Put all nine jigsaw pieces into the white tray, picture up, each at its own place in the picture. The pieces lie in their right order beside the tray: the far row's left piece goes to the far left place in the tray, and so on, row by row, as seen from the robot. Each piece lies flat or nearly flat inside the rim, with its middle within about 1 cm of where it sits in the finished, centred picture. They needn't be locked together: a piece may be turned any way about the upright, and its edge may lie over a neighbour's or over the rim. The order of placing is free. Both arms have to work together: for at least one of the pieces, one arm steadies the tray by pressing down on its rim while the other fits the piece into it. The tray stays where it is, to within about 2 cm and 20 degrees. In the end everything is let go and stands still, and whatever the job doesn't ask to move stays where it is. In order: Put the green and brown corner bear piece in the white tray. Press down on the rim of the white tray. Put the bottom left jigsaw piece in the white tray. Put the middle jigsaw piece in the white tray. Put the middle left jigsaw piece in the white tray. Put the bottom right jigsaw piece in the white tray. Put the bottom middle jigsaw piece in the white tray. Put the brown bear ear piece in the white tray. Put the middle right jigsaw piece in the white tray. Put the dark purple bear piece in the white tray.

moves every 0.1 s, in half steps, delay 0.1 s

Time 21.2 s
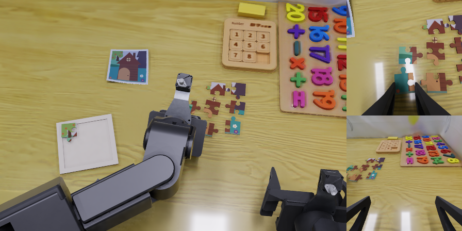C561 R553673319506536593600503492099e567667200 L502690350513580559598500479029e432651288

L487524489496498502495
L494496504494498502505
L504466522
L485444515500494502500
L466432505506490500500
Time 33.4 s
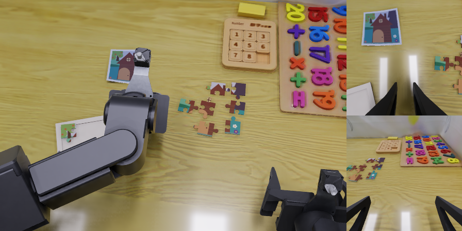C561 R553673319506536593600503492099e567667200 L482681354504583556600501490023e416641294

L448480482506492498500
L448482482504492496500
L444478482506490496500
L445478484506490496500
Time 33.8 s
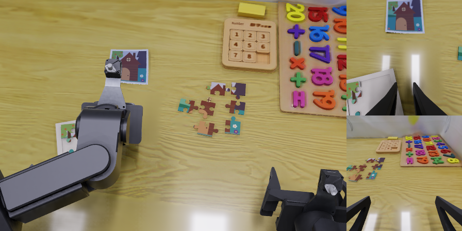C561 R553673319506536593600503492099e567667200 L469681348500583556600502498023e407642289

L453490488506490496500
L463498491506488496500
L473502492506490496500
L478502498506490498500
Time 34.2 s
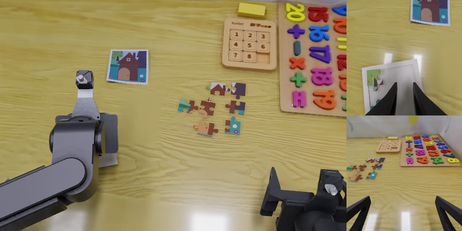C561 R553673319506536593600503492099e567667200 L460685344496583556600502504023e401643284

L482498503506490496500
L486498505506490496500
L490496505504492498500
L496496506
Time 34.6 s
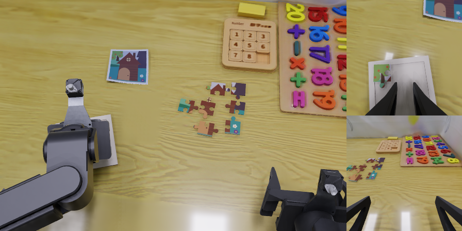C561 R553673319506536593600503492099e567667200 L457687343493583556599501510023e400645281

L497496510506498498500
L494502506
L494502506
L499500508
